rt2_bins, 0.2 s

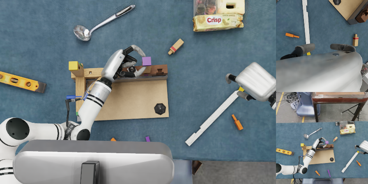R 384 -353 213, -2 28 -96, 72 67 18, 38, tips 3 96 121, -9 129 148, -17 78 93, -35 75 87, -51 83 81. L 468 -60 208, 8 -100 0, 100 8 3, 27, tips -2 90 119, 19 116 149, 18 81 75, 34 84 74, 51 87 68. Camera 226 -42 1136, 15 0 -99, 0 -100 0

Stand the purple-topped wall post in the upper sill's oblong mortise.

0 128 128 128 128 128 128 154 128 128 128 128 128 128 128 128 128 128 128 128 128 128 128 127 128 125 128 128 128 255 128 128 128 128 128 128 128 128 128 128 128 128 128 128 128
